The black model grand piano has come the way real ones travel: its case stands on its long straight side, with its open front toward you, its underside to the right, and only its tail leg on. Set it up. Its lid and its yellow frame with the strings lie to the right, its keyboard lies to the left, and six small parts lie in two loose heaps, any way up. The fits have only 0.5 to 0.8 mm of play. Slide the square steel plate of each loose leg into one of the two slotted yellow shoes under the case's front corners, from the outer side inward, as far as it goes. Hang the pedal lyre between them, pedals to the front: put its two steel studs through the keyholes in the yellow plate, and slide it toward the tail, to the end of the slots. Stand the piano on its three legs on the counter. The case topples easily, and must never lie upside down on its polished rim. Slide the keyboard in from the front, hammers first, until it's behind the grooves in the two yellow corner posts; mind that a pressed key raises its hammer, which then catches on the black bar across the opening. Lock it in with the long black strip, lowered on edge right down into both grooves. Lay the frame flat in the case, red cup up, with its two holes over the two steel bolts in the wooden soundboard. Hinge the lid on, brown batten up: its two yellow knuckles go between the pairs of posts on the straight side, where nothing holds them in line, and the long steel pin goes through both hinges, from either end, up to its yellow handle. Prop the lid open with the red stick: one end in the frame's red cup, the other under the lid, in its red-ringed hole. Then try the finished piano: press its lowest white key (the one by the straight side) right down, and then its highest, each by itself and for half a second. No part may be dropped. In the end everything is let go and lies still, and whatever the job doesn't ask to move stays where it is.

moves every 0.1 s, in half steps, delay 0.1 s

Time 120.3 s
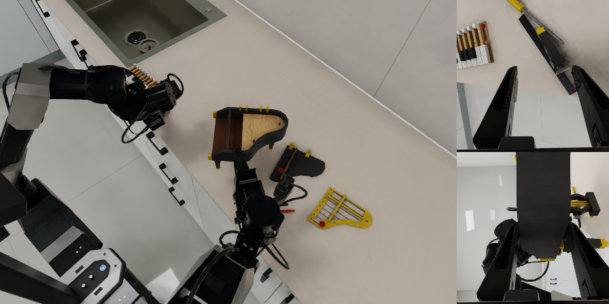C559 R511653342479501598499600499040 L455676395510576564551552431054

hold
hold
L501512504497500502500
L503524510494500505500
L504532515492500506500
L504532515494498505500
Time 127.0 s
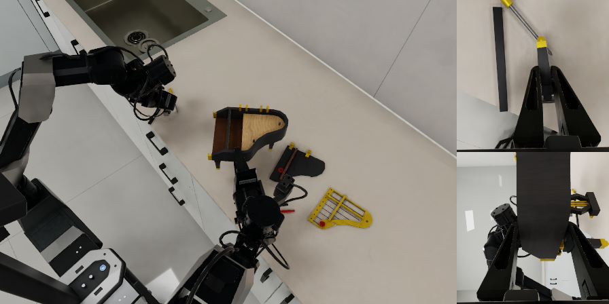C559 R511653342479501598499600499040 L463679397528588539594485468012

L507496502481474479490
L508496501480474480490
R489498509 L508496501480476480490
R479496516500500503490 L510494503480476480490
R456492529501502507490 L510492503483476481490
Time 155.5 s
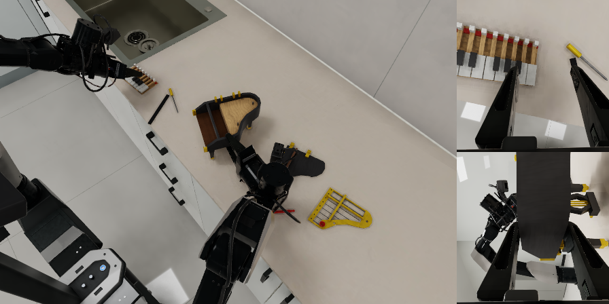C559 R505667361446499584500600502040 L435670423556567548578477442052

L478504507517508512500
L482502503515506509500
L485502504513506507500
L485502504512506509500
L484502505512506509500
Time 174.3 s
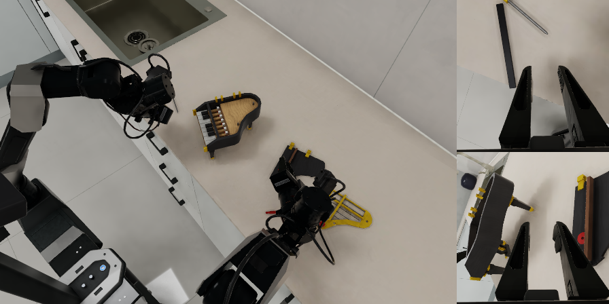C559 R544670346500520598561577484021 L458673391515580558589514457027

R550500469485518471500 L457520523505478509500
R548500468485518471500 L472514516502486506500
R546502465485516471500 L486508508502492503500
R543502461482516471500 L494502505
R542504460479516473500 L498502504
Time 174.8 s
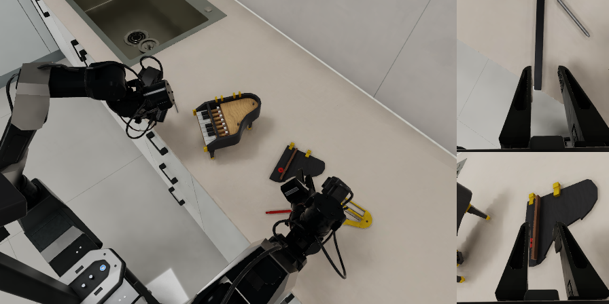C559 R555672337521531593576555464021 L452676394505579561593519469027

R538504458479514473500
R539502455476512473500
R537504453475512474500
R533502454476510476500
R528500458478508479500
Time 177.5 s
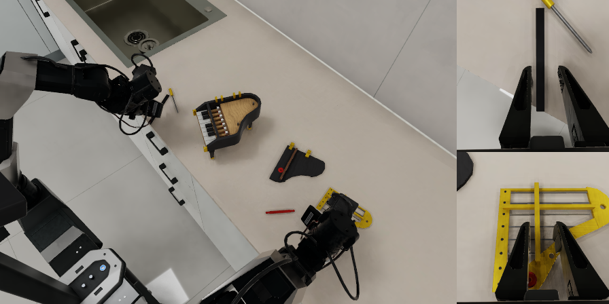C559 R574685320553550568579500438021 L452681400521577560593502465027

R499508506 L502526509
R501508504 L501522507
R501508504 L501516507499500498500
R501506504 L501514504
R498504504 L499514506
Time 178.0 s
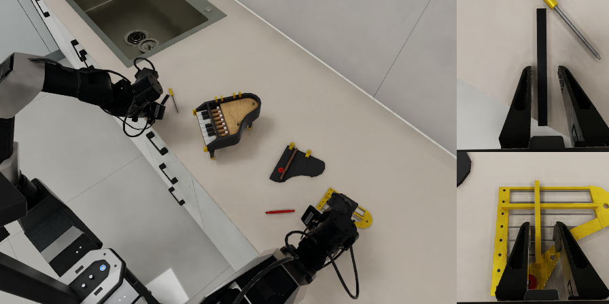C559 R574686320553551568579500438021 L452686402523577560593501464027

R498504504 L501516504
R497504502 L501514504
R497504502 L500508500
hold
hold
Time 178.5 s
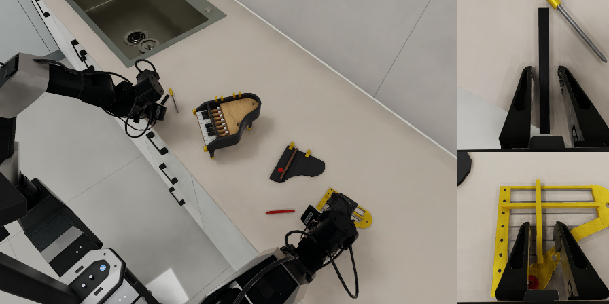C559 R574686321553551568579500438021 L452688403523577560593501464027

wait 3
R500500500500502500479 L500502500498500501474
R500500500500500500479 L500502500498500501474
R500500500500500500492 L500502500500500500487
L499502498500500500492
L500500500500500500492
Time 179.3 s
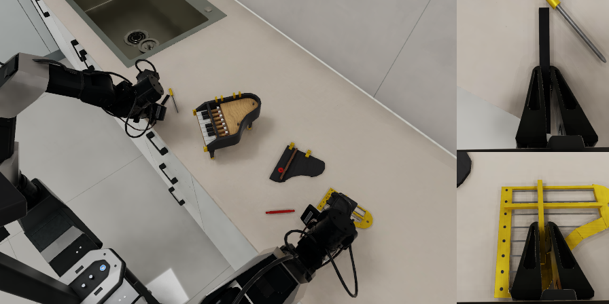C559 R574686321553551567578500438005 L452687403523577560593500464009

L500502500500500500492
R500482500 L502480499
R500462500 L502460499
R499452498 L502448499
R501440502 L506444501
R504454502504500495496 L504460502
R504472502 L506478501
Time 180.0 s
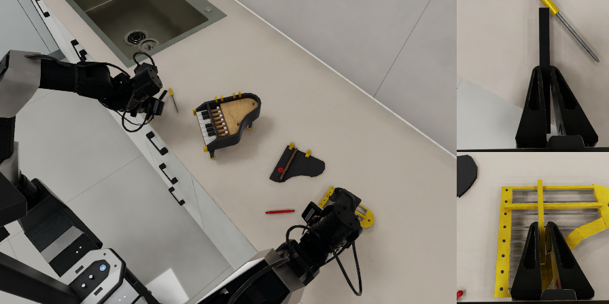C559 R573679320553553567578501438005 L452680403522578559593502464009

R501488502 L503492500
R501490502 L502494499
R502490503 L502492499
R502490503 L503494500
R501492502 L502496499
R500494500 L502496499
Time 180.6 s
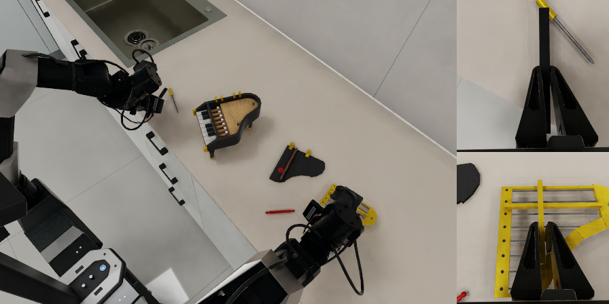C559 R573679320553552567578501438005 L452680403522577559593501464009

hold
hold
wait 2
R495498514500496500496 L492498496500506500492
R492494526498490501496 L484496489500512500492
R481484547498484501496 L466496479498520501492
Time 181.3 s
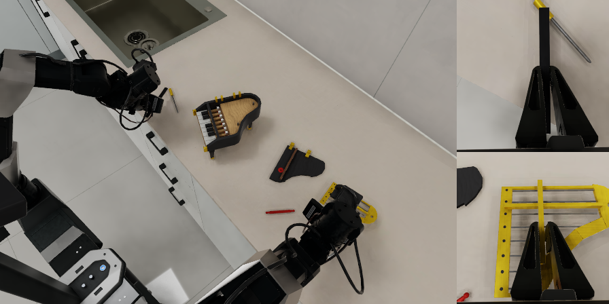C559 R573677322552552568580500440005 L451678402525577559592501460009

R476476561500480503496 L457496470497524500492
R475476560501480502496 L456496473499522498492
R474474555500480500496 L466498479502520499492
R467474556498480501496 L471504479503522500492
R464470561500478500496 L474506480500522500492
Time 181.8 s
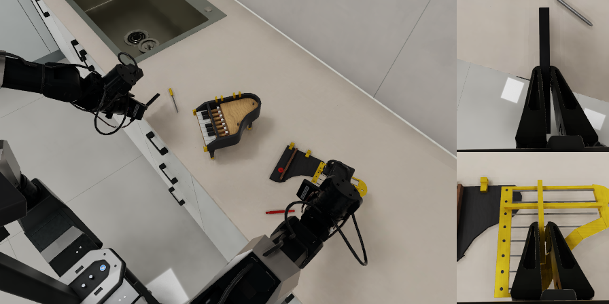C559 R566671335539553575588501453005 L444677395538577552581500442009

R460468559500476500496 L485506484502522499492
R457470556500478500496 L498506491503520498492
R456470554500478500496 L505510491502520499492
R449470552500476500496 L509510493503518500492
R445472550500478500496 L514508495504518499492
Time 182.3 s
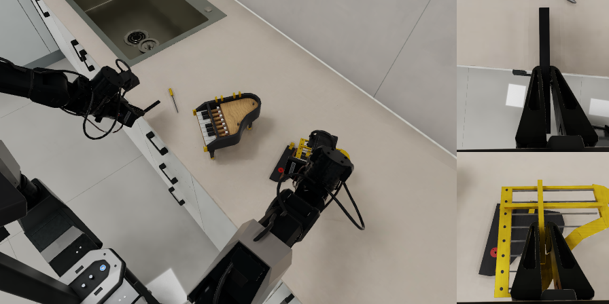C559 R556663349525552582596501471005 L444678391548575545569500428009

R445476547500478500496 L516508495504520499492
R443480547500476500496 L514510495504520499492
R441484545498476501496 L513508497505518496492
R440486544498476501496 L512508496505518496492
R436490542500476500496 L512506496506518498492
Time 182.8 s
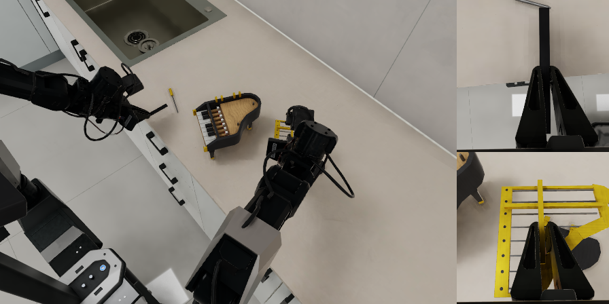C559 R542657359508553585599501490005 L449678389558571539555501416009

R433494541500476500496 L514506495506520498492
R432496540498476501496 L514504495508520497492
R431496535500476500496 L512506496508518497492
R429498532501476502496 L511506494509518498492
R428498531500476503496 L511506494509518498492
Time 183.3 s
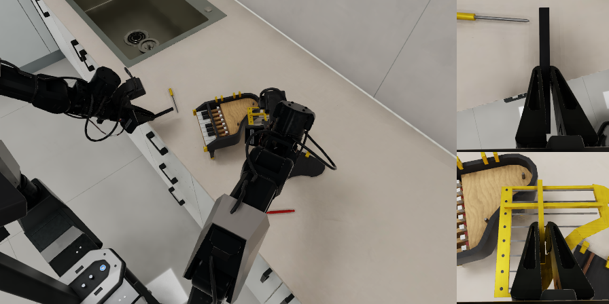C559 R526655368492552585600501509005 L453678387567567533539506408009

R426498529498476501496 L511504494508518497492
R427498526500476500496 L511504494509518495492
R427498523500476500496 L509504495509518495492
R446514522500484500496 L509502493512522496492
R465530520500490500496 L511500491515526493492
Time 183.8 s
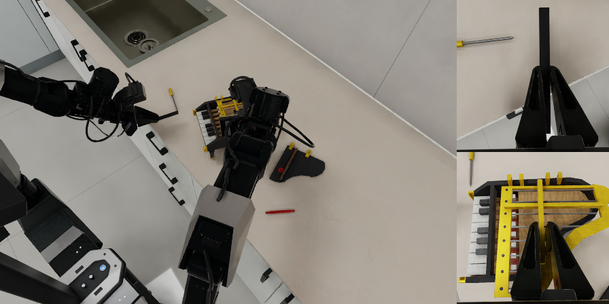C559 R509653374476551583596500527005 L457677385575560526522513403009

R484534512 L513498490517526492492
R495530506 L511500489518526491492
R500518503 L510498487519526493492
R498512501 L507498487519524493492
R497506500 L506496488520524490492
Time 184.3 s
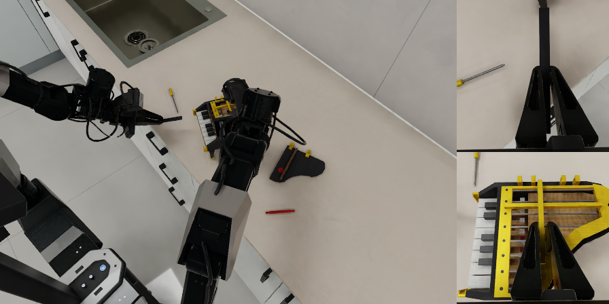C559 R507658376475551582596501529005 L460674381585550515500529404009

R497504500 L506496488521524488492
R499504498 L503496488523524490492
L502494486523524490492
L500494487523524487492
L499492486523522487492
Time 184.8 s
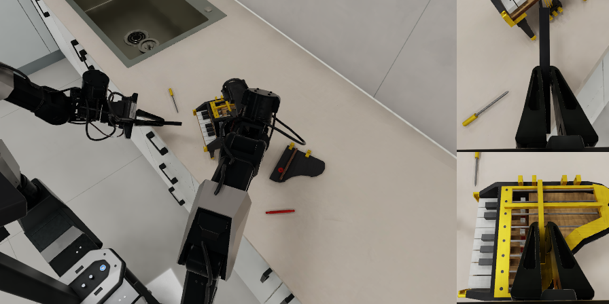C559 R507658376475551582596500529005 L462670376593537504484549414009

L497494487524520489492
L496492485526522488492
L495490484527522486492
L493492485526520485492
L492492483526520485492
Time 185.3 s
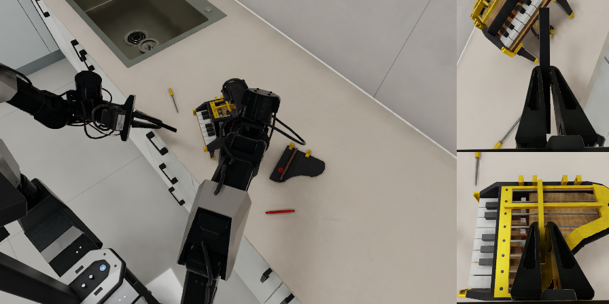C559 R507658376475551582596500529005 L462666372596525492476570433009

L491494485527518486492
L489492483528518484492
L488490481528518484492
L492494486528518484492
L497494487529516482492
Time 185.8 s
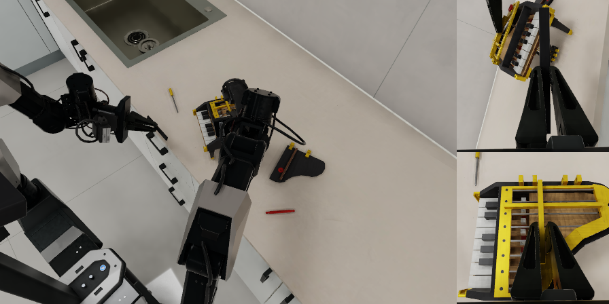C559 R507658376475551582596500529005 L460662366597514480479588457009

L511496494529516482492
L521498494529516482492
L536502500528514484492
L540502502525512483492
L534504502519510488492
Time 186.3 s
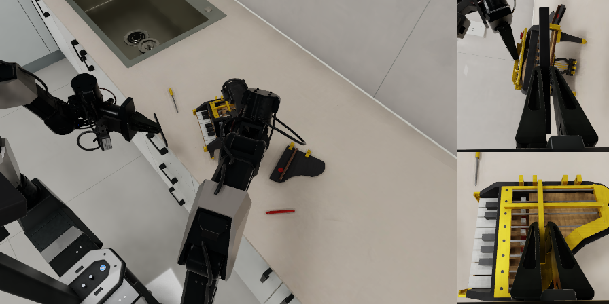C559 R507658376475551582596500529005 L465661365595505470489598483009

L527506502514508489492
L524506502513508490492
L522508503511506491492
L520506503509504495492
L517504502509504495492
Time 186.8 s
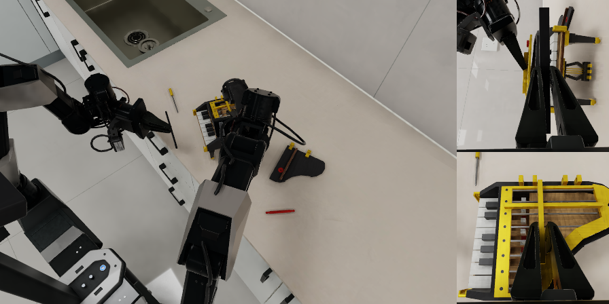C559 R507658376475551582596500529005 L470662365593501464496600494009

L513504500506504495492
L513506500506504495492
L513508500508504494492
L510504500506502495492
L504506499
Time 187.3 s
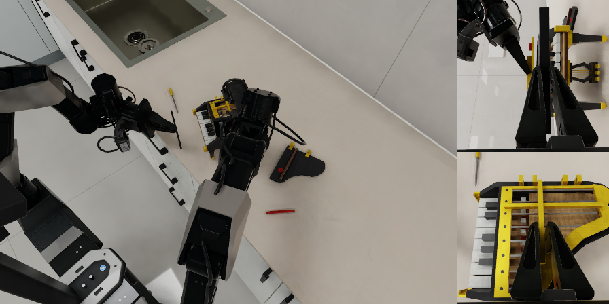C559 R507658376475551582596500529005 L473663365592500462500600499009

hold
hold
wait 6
R500504503
R501508507500502500496
R499508506
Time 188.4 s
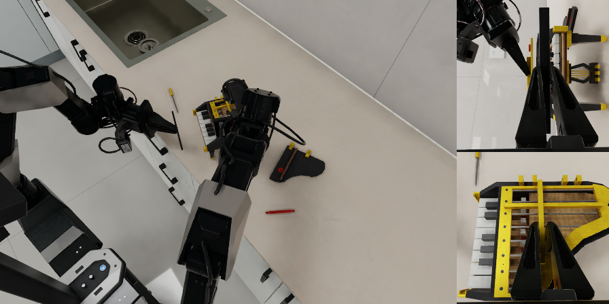C559 R507658376475550583596500529005 L473663365592500462500600500009

R498506504
R498504501
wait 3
R500500503
R498498501502502499496
R498502501
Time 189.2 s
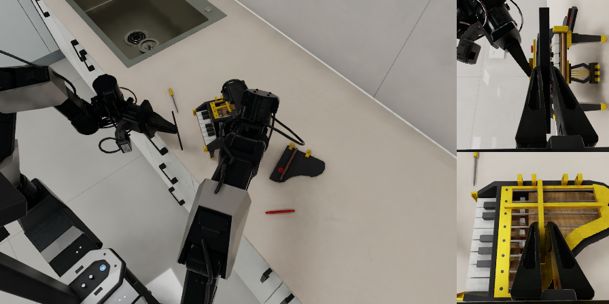C559 R507659377476551583596500528005 L473663365592500462500600500009

R499500498
R500506500
R500510500
R500510500
R500508500
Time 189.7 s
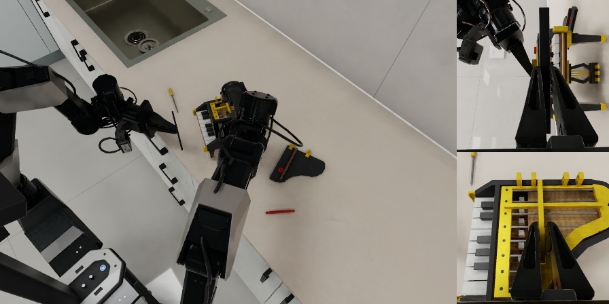C559 R507661377476551583596500528005 L473663365592500462500600500009

R500506500
hold
hold
hold
hold
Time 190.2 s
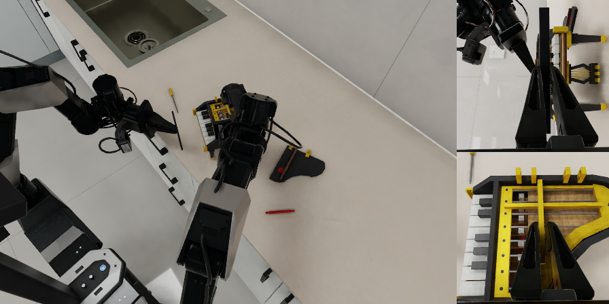C559 R507662377476550583596499528005 L473663365592500462500600500009

hold
R500502500
R500504500
R502508499
R502508499
R502504499
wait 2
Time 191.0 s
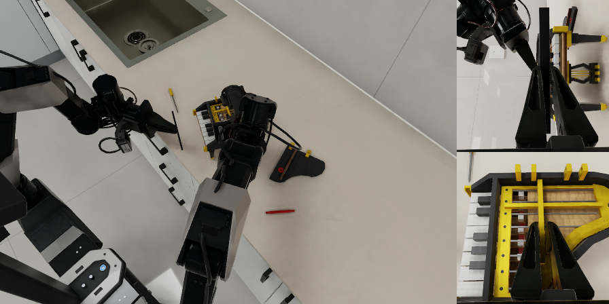C559 R507663377476550583596499528005 L473663365592500462500600500009

hold
R500502500498500501514
R500502500498500501510
R500502500498500501507
hold
hold
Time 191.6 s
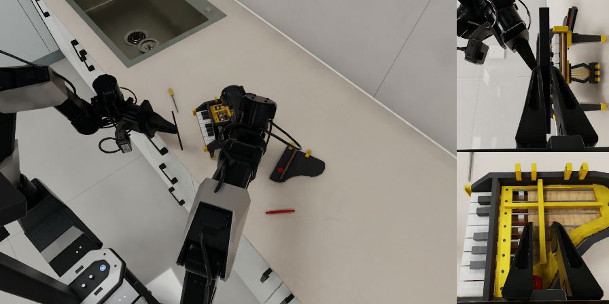C559 R507664377476551583596500528014 L473663365592500462500600500009

hold
R503490488
R508482474
R513476467
R515474463
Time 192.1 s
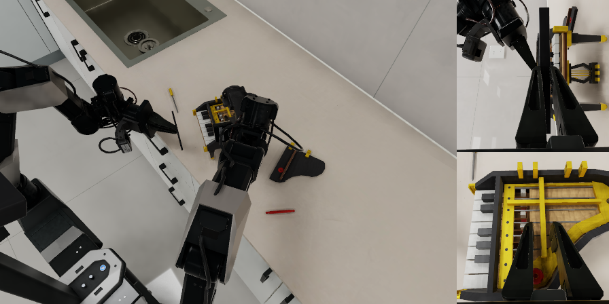C559 R508661374475550583596501528014 L473663365592500462500600500009

R510486477
R504494489
hold
hold
hold
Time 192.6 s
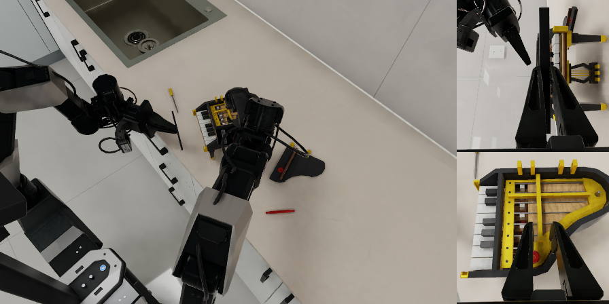C559 R509658371476550583596500528014 L473663365592500462500600500009

R500504500
hold
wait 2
R482494499499500498516 L518502507
R463490501496498498516 L534504514
R443486498493496498509 L543506517501500502492
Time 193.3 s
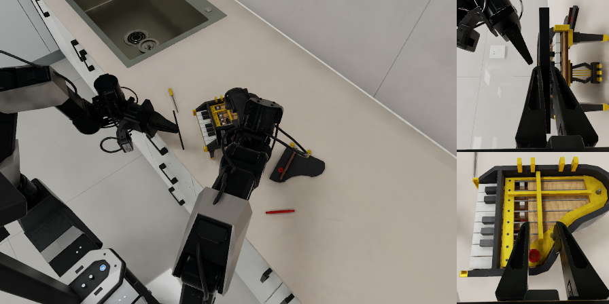C559 R506660371476553582596500528029 L476663366592499461501600500009

R439482496492498499500 L541506514
R446478496494498499500 L534502512
R458480497496498498500 L527502509
R468486497 L523502507
R476488498499500498500 L516502505
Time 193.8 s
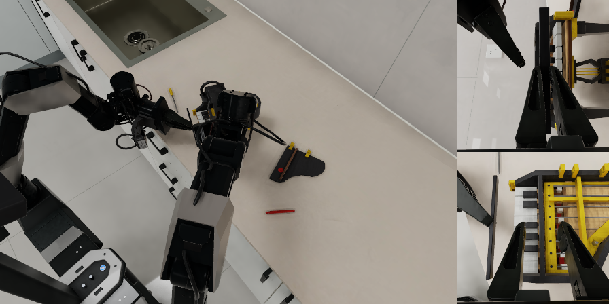C559 R495657370475558578595501530029 L484664369592500461500600501009

R480490497 L512500503
R483492498497500500500 L510502503
R483490498 L510500503
R483490498499500498500 L508502504
R483494498 L507500502
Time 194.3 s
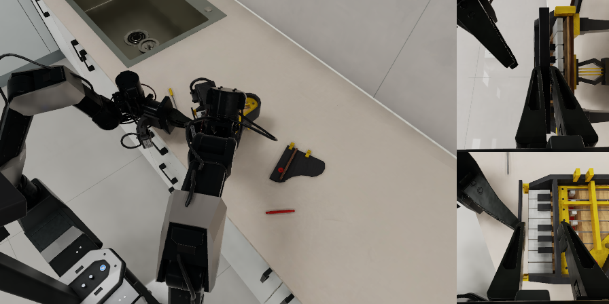C559 R491656369476560576595500530029 L486664369592500461500600501009

R486492498500500500500 L507500502
R492492499 L506500501
R497494500
R498496501
R498496501
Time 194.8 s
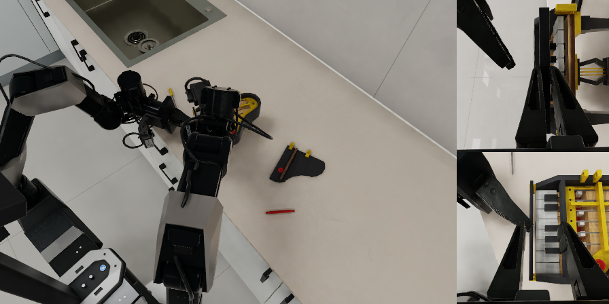C559 R490655368476560576595500530029 L487664370592500461500600501009

R498496501
R498496501
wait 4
L500504503
L499510506500500503492
L499508506
L500502503
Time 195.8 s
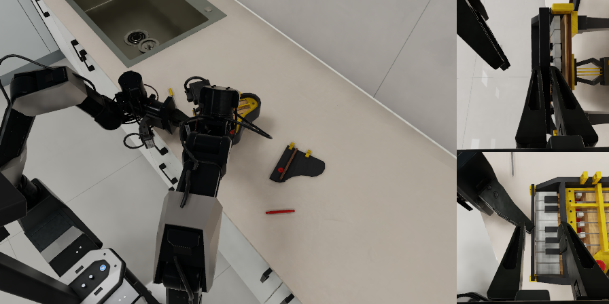C559 R489655369476560577595500530029 L487666370592501461499600501009

hold
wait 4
L497498502499498498492
L498500504
L498504501
L498508501
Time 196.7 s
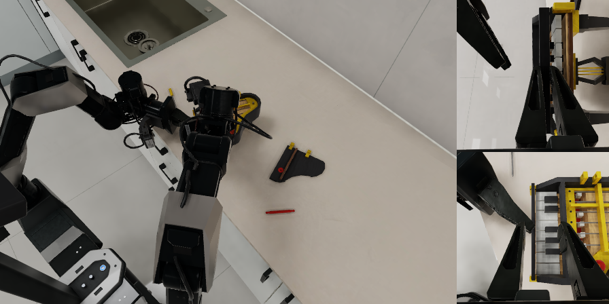C559 R489655369476560577595500530029 L487665370592500461500600501009

L500512500
L500512500
L500510500
L498504501
L497504500
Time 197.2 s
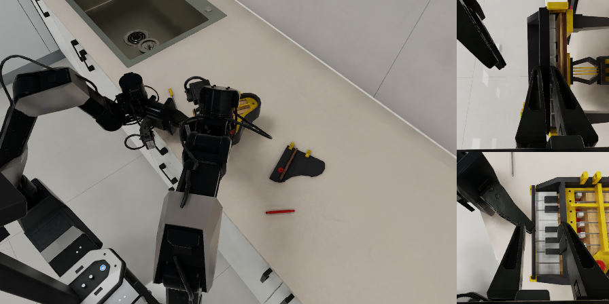C559 R489655369476560577595500530029 L487667370592500461500600501009

L500504500
L500502500
hold
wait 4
L499504498
L500508500
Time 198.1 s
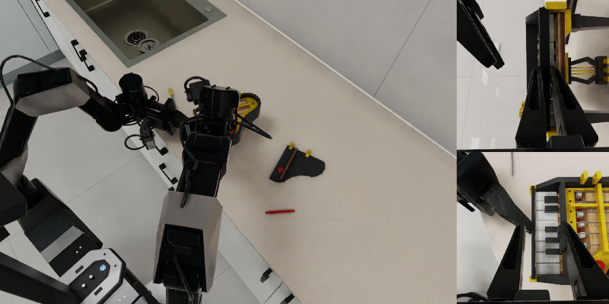C559 R489655369476560577595500530029 L487667370592500462500600501009

L500514500
L500518500
L500518500
L500514500
L500512500
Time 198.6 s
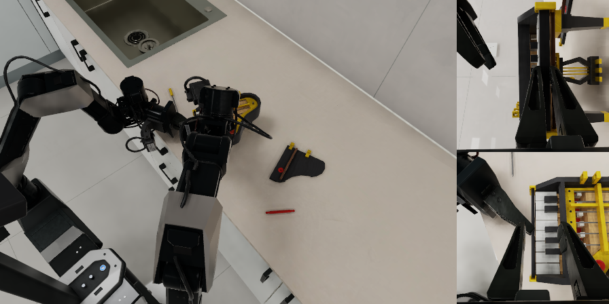C559 R489655369476560577595500530029 L487670370592500462500600501009

L500508500
L500504500
hold
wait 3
L500502500500502500514
L500502500500500500510
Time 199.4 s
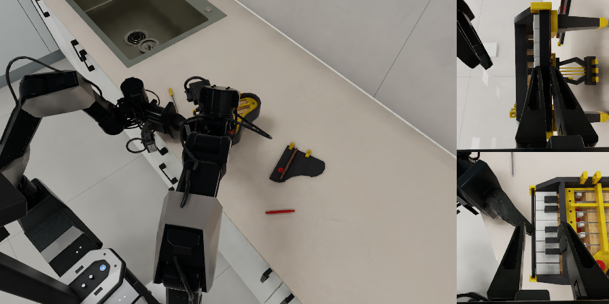C559 R489655369476560577595500530029 L487671370592500462500600501011

L501502502500500500507
hold
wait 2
L488498504
L479496509
L477498510
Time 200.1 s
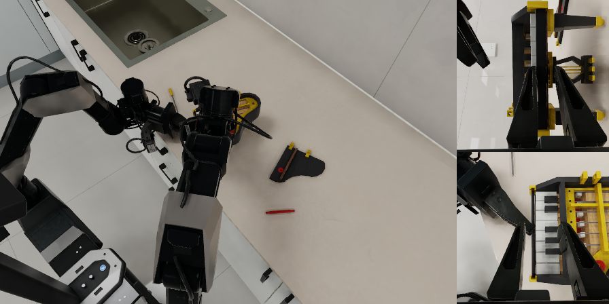C559 R489655369476560577595500530029 L485672371592500462500600500019

L485496507
L487496503
L485496504
L484496505
L485496507
